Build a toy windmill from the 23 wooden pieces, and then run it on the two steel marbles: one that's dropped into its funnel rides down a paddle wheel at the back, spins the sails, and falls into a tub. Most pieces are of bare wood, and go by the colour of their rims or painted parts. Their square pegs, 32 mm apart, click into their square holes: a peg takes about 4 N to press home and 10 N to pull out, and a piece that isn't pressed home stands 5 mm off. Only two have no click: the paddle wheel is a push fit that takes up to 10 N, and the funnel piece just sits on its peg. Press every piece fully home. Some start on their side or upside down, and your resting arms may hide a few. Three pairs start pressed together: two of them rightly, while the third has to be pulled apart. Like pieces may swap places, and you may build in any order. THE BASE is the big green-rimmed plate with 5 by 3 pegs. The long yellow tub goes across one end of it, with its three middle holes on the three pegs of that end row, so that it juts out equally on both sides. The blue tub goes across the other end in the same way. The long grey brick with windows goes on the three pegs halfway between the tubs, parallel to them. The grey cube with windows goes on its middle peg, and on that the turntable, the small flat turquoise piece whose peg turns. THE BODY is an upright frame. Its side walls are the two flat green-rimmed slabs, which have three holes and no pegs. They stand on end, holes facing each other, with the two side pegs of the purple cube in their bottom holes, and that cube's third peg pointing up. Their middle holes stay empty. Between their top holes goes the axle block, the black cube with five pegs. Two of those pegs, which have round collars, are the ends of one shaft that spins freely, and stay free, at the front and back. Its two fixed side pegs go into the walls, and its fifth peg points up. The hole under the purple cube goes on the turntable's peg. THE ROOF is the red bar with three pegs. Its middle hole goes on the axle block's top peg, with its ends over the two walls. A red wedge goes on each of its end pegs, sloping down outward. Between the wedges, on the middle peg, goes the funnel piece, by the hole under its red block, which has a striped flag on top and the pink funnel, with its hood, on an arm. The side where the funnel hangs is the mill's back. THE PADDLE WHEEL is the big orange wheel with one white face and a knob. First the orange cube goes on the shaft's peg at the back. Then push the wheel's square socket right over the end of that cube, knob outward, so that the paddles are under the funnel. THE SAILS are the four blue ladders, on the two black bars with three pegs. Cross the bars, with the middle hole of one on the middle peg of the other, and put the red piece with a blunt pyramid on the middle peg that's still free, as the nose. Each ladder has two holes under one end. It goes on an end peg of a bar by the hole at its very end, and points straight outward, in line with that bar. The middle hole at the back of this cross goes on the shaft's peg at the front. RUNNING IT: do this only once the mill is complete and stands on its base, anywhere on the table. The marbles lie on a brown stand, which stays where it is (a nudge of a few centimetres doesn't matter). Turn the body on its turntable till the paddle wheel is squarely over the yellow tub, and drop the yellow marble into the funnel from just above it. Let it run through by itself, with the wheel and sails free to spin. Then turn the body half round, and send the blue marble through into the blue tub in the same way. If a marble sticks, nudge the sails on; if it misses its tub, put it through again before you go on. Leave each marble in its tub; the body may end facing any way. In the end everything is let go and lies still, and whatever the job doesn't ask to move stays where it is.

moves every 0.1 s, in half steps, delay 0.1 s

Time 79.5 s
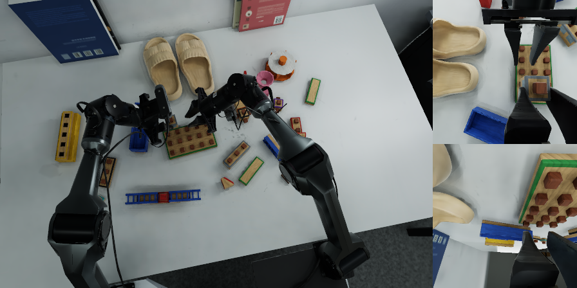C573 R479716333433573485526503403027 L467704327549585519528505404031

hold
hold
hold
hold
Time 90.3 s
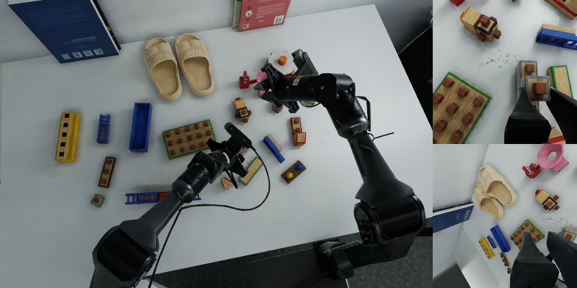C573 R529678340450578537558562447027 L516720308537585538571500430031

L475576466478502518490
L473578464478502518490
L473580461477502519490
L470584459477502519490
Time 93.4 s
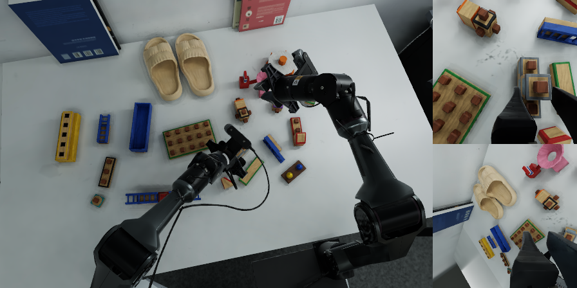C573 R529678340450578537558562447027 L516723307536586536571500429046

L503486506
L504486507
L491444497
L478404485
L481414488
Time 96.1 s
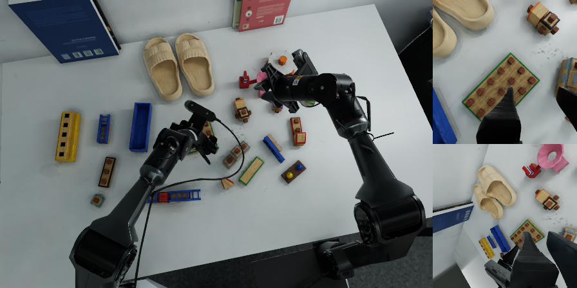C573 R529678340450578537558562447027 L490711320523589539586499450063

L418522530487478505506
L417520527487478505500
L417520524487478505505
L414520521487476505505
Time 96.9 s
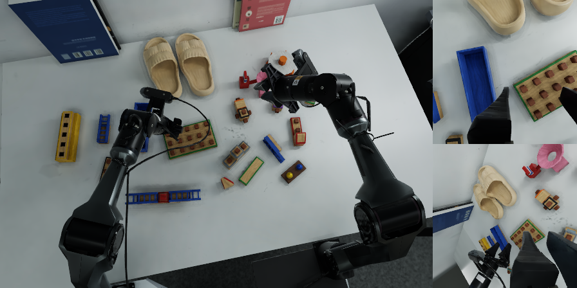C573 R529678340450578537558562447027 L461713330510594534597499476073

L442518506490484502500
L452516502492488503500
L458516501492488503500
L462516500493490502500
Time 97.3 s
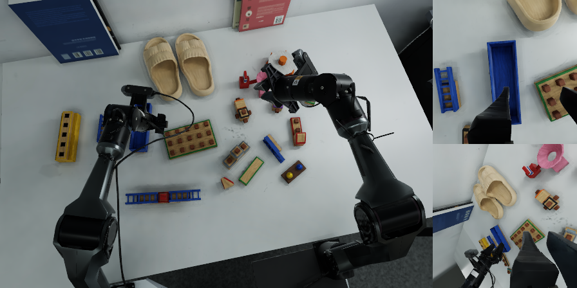C573 R529678340450578537558562447027 L450713331505595531599499486073

L467516500493492502500
L470516500493492502500
L476516499494494500500
L480516498494494500500
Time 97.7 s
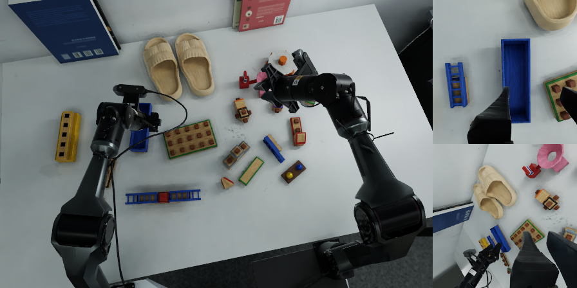C573 R529678340450578537558562447027 L445714332503595530600500490073

L482516499494494500500
L483516498494496500500
L483516498494496500500
L489516498
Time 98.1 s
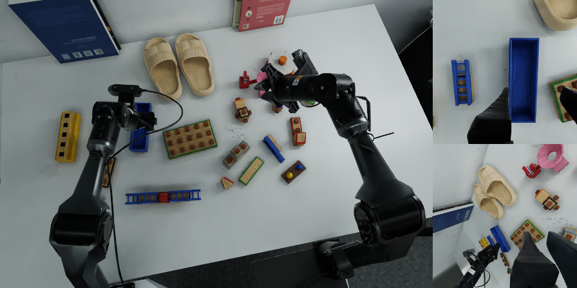C573 R529678340450578537558562447027 L442714332502596529600500494073

L494514497
L499514499
L500514497
L500514497
L500514497
L500512497
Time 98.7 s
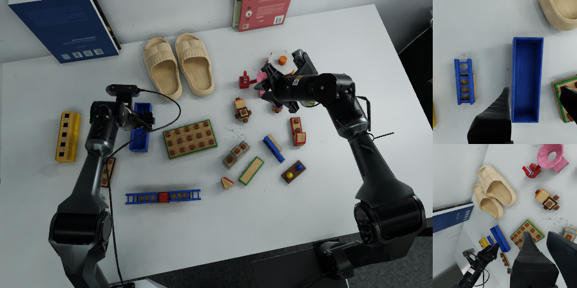C573 R529678340450578537558562447027 L441714332502596528600500495073

L500508497
L500504500
L500502500
hold
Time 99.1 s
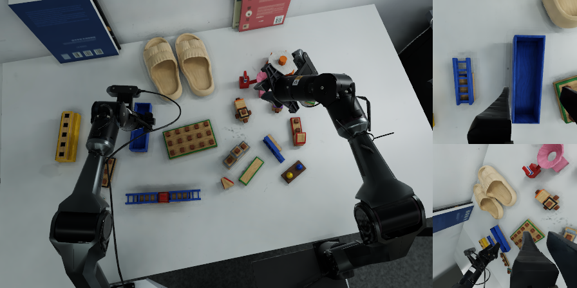C573 R529678340450578537558562447027 L441716331502596527600500495073

hold
hold
L500522506
L500542508
L500552511
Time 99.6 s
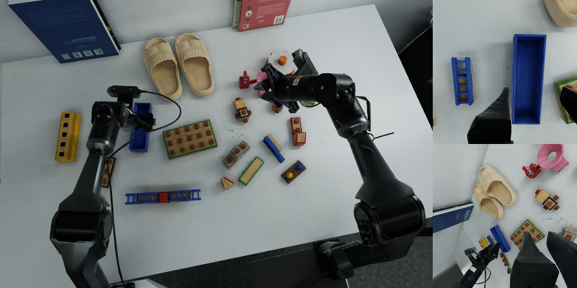C573 R529678340450578537558562447027 L441716331502596526600500495073

L500552511
L500544508
L500534508
L500522508
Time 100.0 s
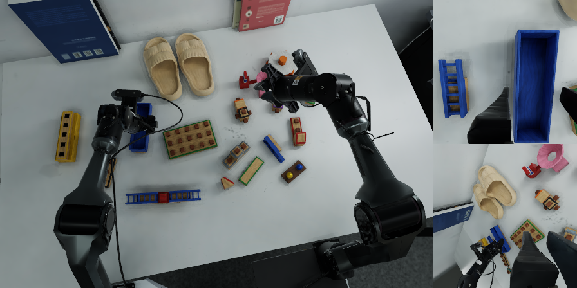C573 R529678340450578537558562447027 L441725333502597526600500495073

L500512506
L500506503501500501465
L500502503501500501465
L500502503503500500480
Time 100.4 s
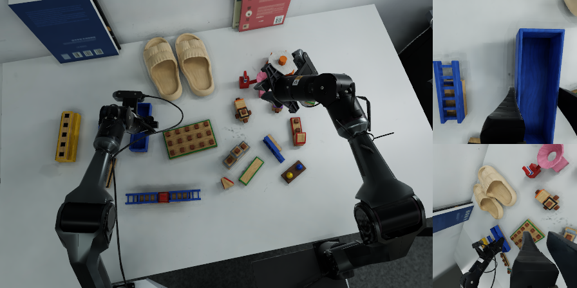C573 R529678340450578537558562447027 L441727333501597526600500495055

L500502503503500500487
L500502503503500500487
L501502501501500501487
L501484501
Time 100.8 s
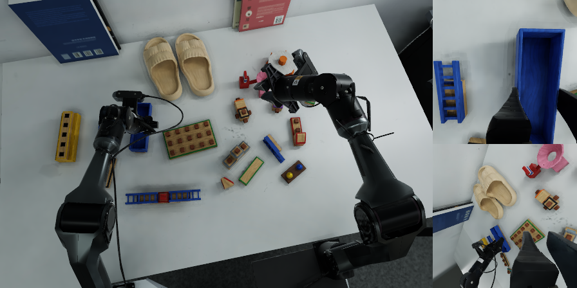C573 R529678340450578537558562447027 L441727333501597526600500495052

L499464501
L499450501
L499436499
L500446497
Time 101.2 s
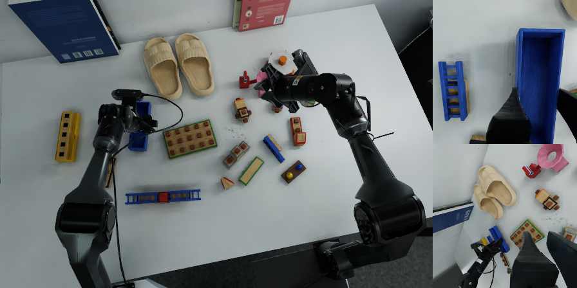C573 R529678340450578537558562447027 L440724333501597526600500495052

L500458497
L500472497
L500478497
L501478499
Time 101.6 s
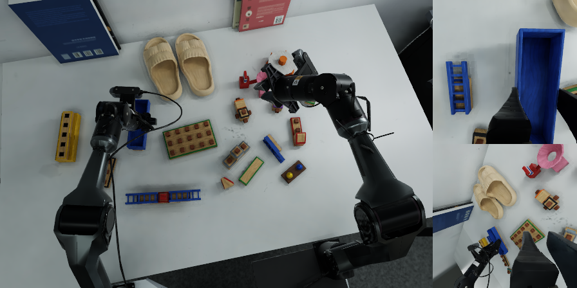C573 R529678340450578537558562447027 L440721333501597526600500495052

L501478499
L500480500
L500486500
L500494500
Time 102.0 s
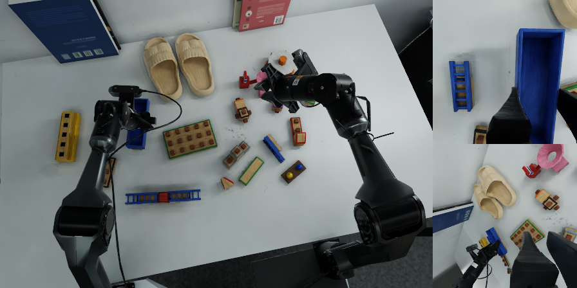C573 R529678340450578537558562447027 L440719333501597526600501495052

hold
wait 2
L509466517511498497490
L521430533521494495490
L546416530525486493490
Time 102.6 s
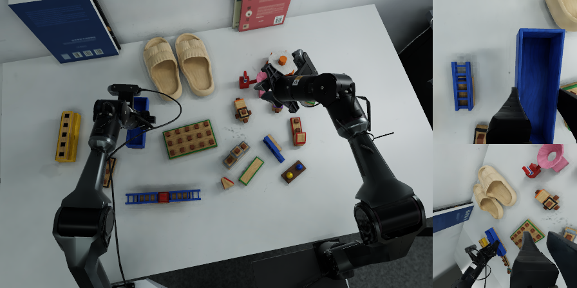C573 R529678340450578537558562447027 L440718334501596527600500496052

L570416516522480491490
L585444491512478490490
L585466476507476490490
L560484477501482493490
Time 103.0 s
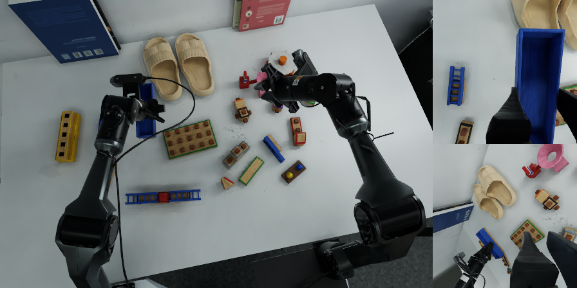C573 R529678340450578537558562447027 L451703337501592540600496507052

L550510461494482495490
L545530449489480498490
L535532453487482499490
L529540451486486500490
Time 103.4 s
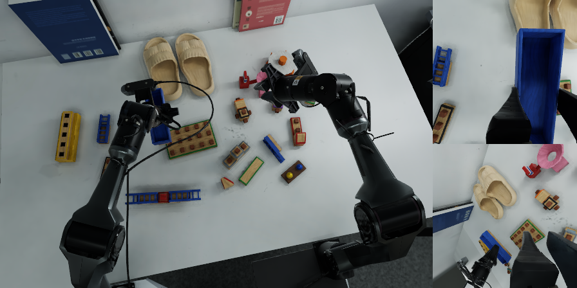C573 R529678340450578537558562447027 L460703331499593538598493519052

L521544451485490502490
L515546451486490503490
L511536464489494503490
L509534473492496503490
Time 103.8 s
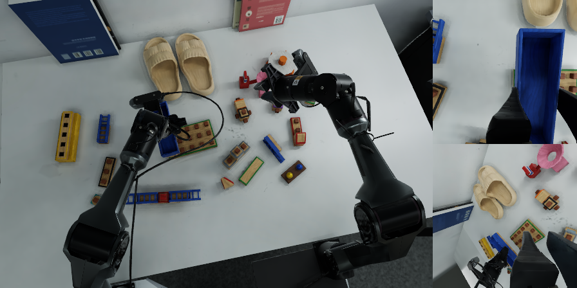C573 R529678340450578537558562447027 L463709324496595530597496526052

L506532481494500503490
L504532484494500503490
L505530488
L507526493
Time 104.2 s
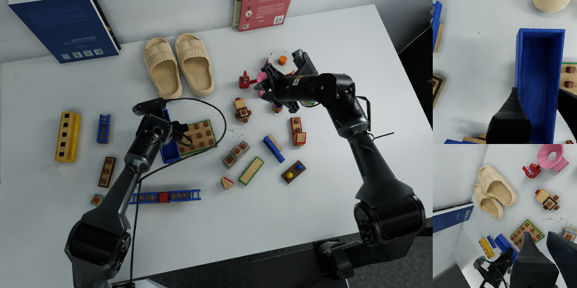C573 R529678340450578537558562447027 L463713320494596526596498528052

L507526493497502500490
L507524496
L507524496
L508528497
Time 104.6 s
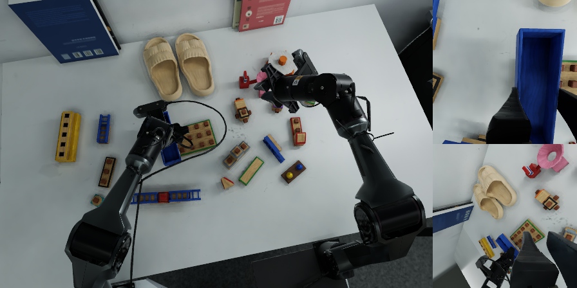C573 R529678340450578537558562447027 L463715319494596526596499528052

L508526497
L507520498
L504520498
L504518498
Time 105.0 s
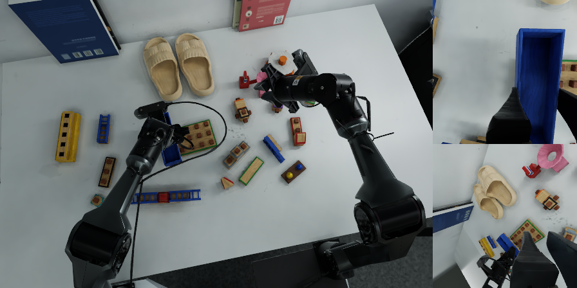C573 R529678340450578537558562447027 L464716319494596526596498528052

L506518497
L504518498
L504516498
L504510498
L501504499
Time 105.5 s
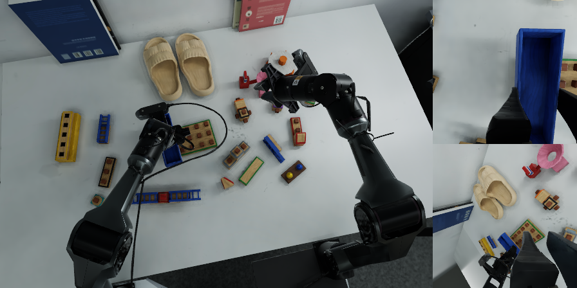C573 R529678340450578537558562447027 L464718319494597525596499527052

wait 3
L500504500
L500508500
L500510500
L500510500
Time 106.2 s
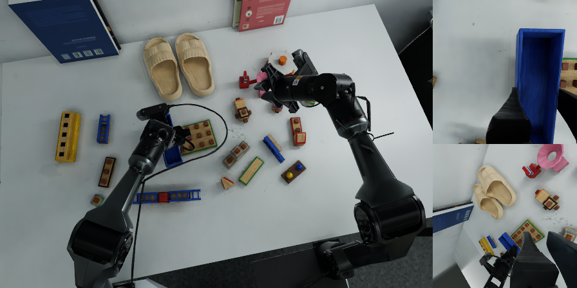C573 R529678340450578537558562447027 L464719319494597525596499527052

L500510500
L500508500
L499512504
L497516506497498500490
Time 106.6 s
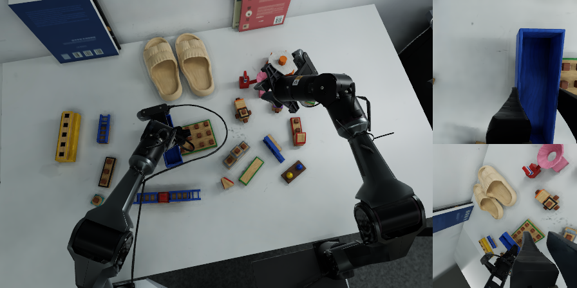C573 R529678340450578537558562447027 L464720319494596526596499527052

L496532496490496502490
L492544485486496503490
L494534486489496503490
L494532486490498502490
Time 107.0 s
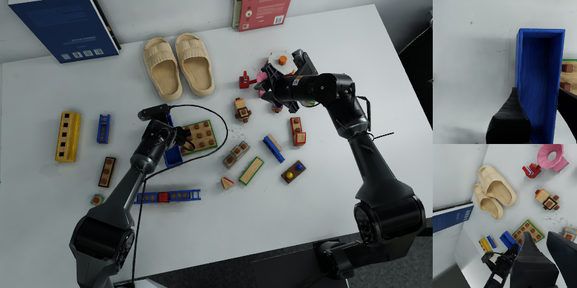C573 R529678340450578537558562447027 L464722319494597525596499527052

L492548476483496503490
L489562468479496505490
L489570462476496505490
L487576458473496505490
L484580455472496507490
L484584452471496508490
L484588450469496507490
L484592447468496508490
L484594447468496508490
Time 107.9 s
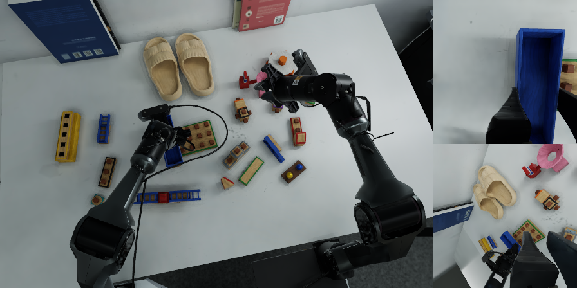C573 R529678340450578537558562447027 L464722319494597525596500527052

L484594444466496507490
L483590445468496508490
L483590445468496508490
L483590445468496508490
L484590447468496508490
L484590447468496508490
L483590445468496508490
L483590445468496508490
L483590445468496508490
L483590445468496508490
L484590447468496508490
L483590445468496508490
L483590445468496508490
L483590445468496508490
L483590445468496508490
L500500500500500500490
hold
L497516492
L497516489493500502490
L498512493496500502490
L498506496497500500490
L500502497
L500498500500500500490
L500498500500500500517
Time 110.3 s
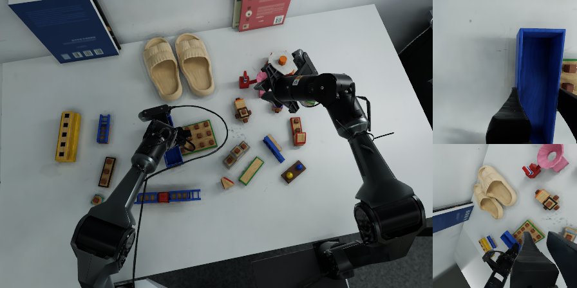C573 R529678340450578537558562447027 L464723319493597524596500527052

L500498500500500500517
L500498500500500500511
hold
hold
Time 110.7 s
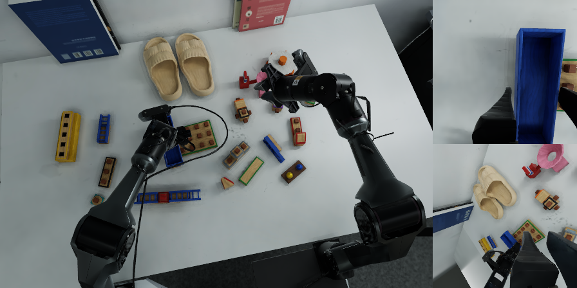C573 R529678340450578537558562447027 L464723319493597524596500527067

hold
L503456491
L504412481
L504420484
L502448489
L501480493
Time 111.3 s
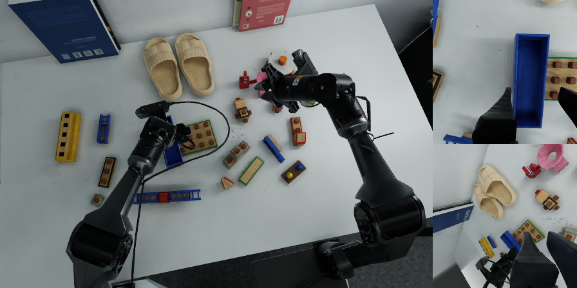C573 R529678340450578537558562447027 L464713318493597525596500527067

L501494493
L503496494
L503496494
L501494496
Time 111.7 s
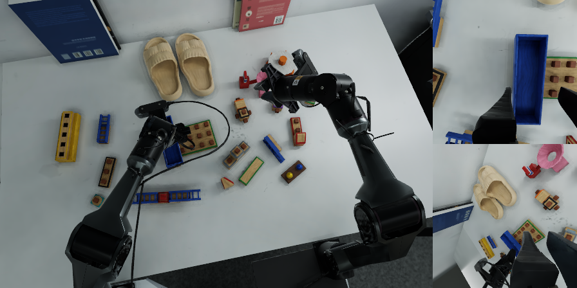C573 R529678340450578537558562447027 L464713318492597524596501527067

L501494499
L501496499
hold
hold
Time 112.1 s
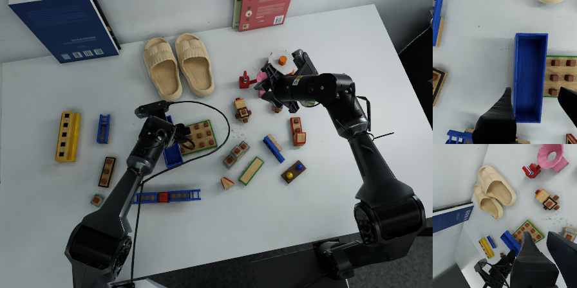C573 R529678340450578537558562447027 L464712317493597524596501527067

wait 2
L474498514501504496500
L449496529504510493500
L429494538505514491500
L416500540508514491500
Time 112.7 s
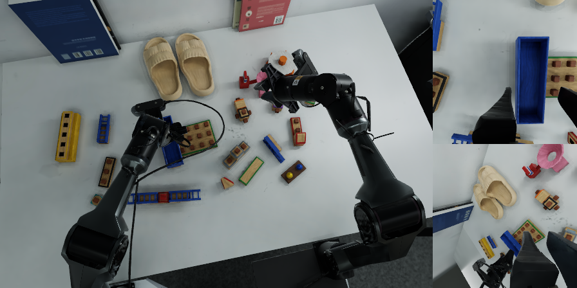C573 R529678340450578537558562447027 L461711319496597524597498523067

L416504534508514494500
L418508530508514494500
L416510523508514494500
L413510520510512495500
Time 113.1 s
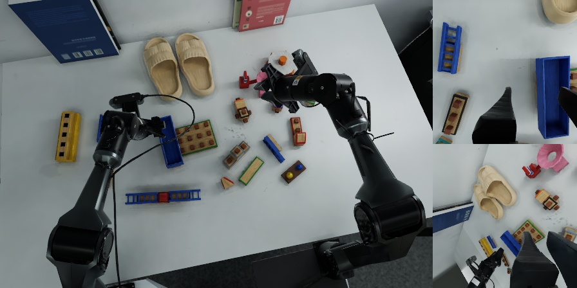C573 R529678340450578537558562447027 L447711324503596528599493516067

L413510517511512497500
L413510514513510498505
L413508512511510500505
L411508510513508501500
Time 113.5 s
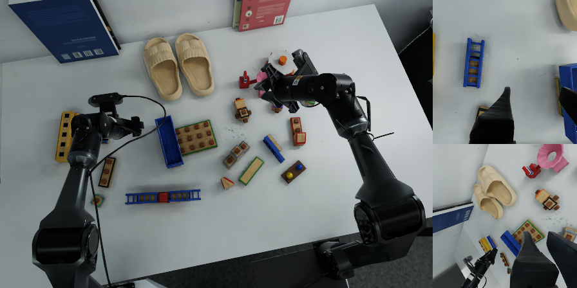C573 R529678340450578537558562447027 L433713326507595532599490508071

L410508506513508501500
L408510502514506502500
L409510500514506502500
L409508497514504505500
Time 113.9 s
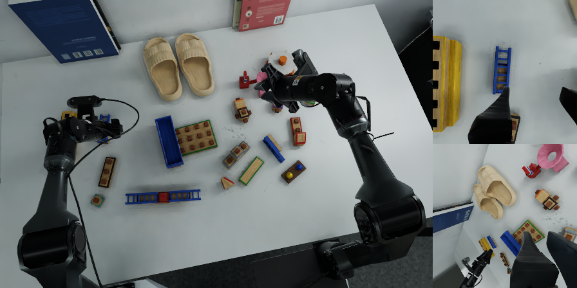C573 R529678340450578537558562447027 L420714327508593537599489504072

L411508493513502507500
L411510490513502507500
L409510486512500508500
L410510482512500508500
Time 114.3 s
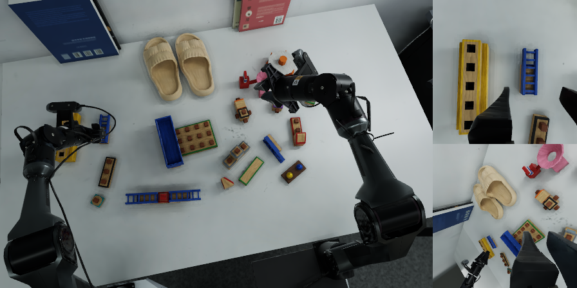C573 R529678340450578537558562447027 L404715325507590543600492500072

L416512482510498510500
L439508487509498508500
L450510486506498505500
L457514485504498504500
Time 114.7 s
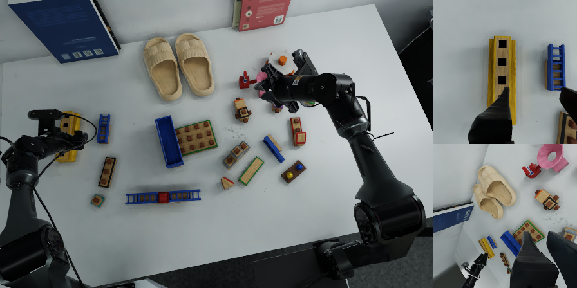C573 R529678340450578537558562447027 L392716322504588548600496500072

L460516484
L463516484
L468514487503496503500
L474516490
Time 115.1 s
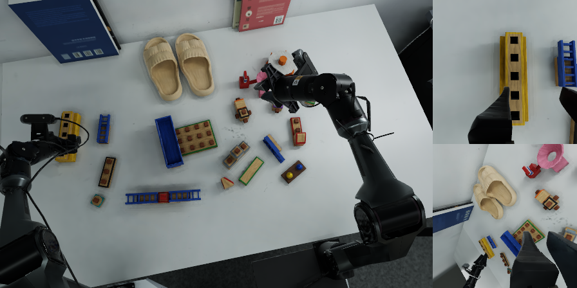C573 R529678340450578537558562447027 L387717320503587549600498499072

L477516489
L477514489
L477516489500496503500
L478516491
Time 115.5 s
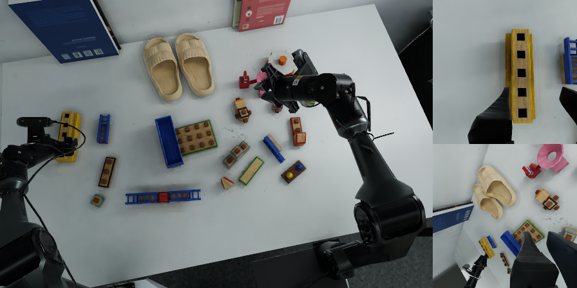C573 R529678340450578537558562447027 L385718319502587550600498499072

L484514493
L487512493
L490512496
L490514496
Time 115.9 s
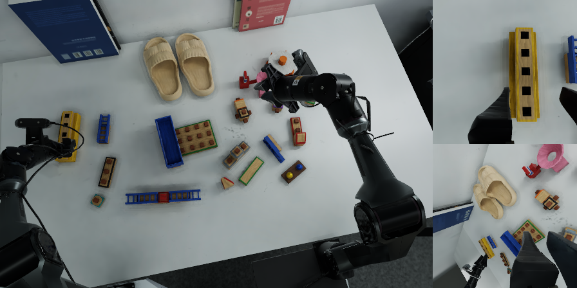C573 R529678340450578537558562447027 L383718319501586550600500499072

L490512496
L490512496
L493512496
L497510497
L500508497
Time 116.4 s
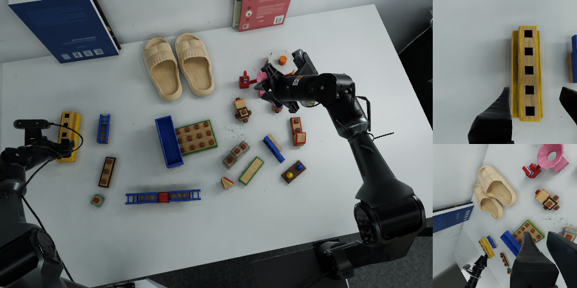C573 R529678340450578537558562447027 L382719318500587550600500500072

L500504500
hold
hold
hold
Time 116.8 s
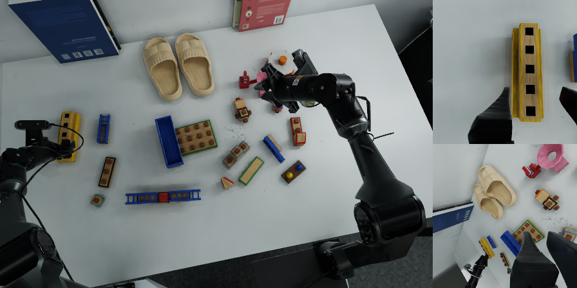C573 R529678340450578537558562447027 L382720318500587550600500500072

hold
L500518508
L502538518
L504544520
L502540518
L505532518
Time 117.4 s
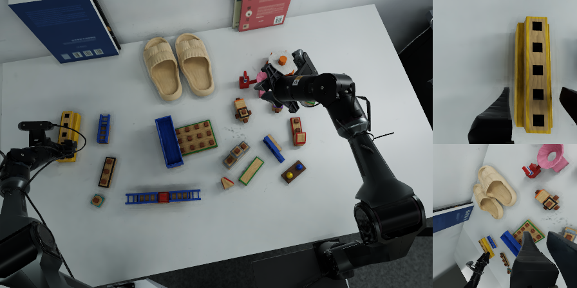C573 R529678340450578537558562447027 L381725319500587549600499502072

L506526517
L505514513
L505502510
L506496508503504500466
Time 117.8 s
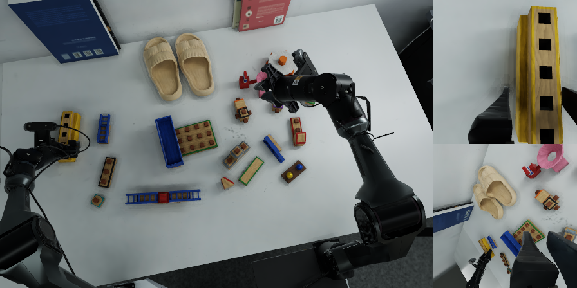C573 R529678340450578537558562447027 L381731321500587549600499502072

L504494507503504500466
L504496507501502501480
L503496506501502501487
L503496506500502500487
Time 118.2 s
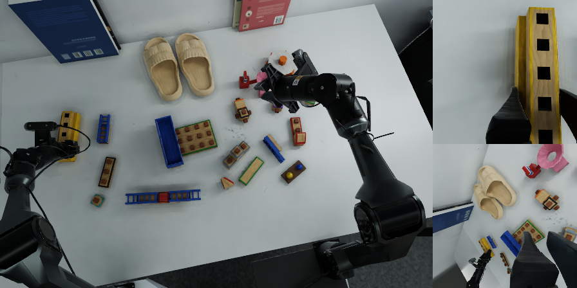C573 R529678340450578537558562447027 L382731321500587550600499501052

L503496506501502501487
L503478503
L503462500
L500448497
L496436496
